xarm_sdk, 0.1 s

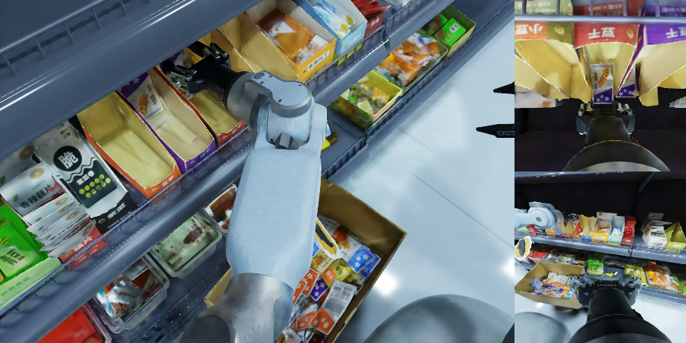R 297 -340 612, 79 19 -59, 24 -97 0, 103. L 753 0 664, 99 2 -15, -2 100 0, 58. Camera 228 291 1179, 38 -37 -85, -69 -72 0
right.set_servo_cartesian([297.4, -339.8, 612.1, 179.5, -54.1, 14.4])
right.set_gripper_position(850)
left.set_servo_cartesian([753.1, -0.1, 663.7, 179.0, 81.2, -179.8])
left.set_gripper_position(474)

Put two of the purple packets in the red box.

left.set_servo_cartesian([754.5, 0.6, 660.1, 175.5, 85.7, -183.3])
left.set_gripper_position(426)
